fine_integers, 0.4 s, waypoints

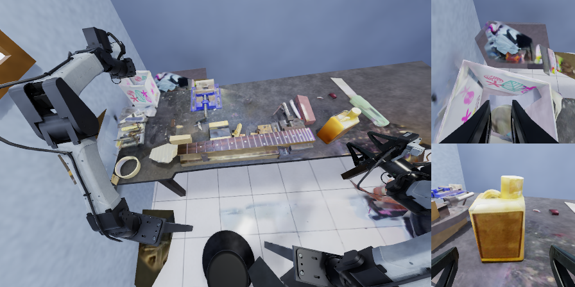R 401 -439 81, 81 58 -4, 58 -81 0, 97. L 598 523 179, 72 26 -65, 33 -94 0, 23. Camera 46 -13 564, 49 16 -86, 18 -98 -8
40080,-43856,8127,-19088,-6115,-18292,9742,59821,52251,17913,-26896,-4614,-12384,2337

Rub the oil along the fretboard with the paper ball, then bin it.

40109,-43859,8114,-19077,-6143,-18306,9804,59731,52138,18434,-26866,-4549,-12512,1710
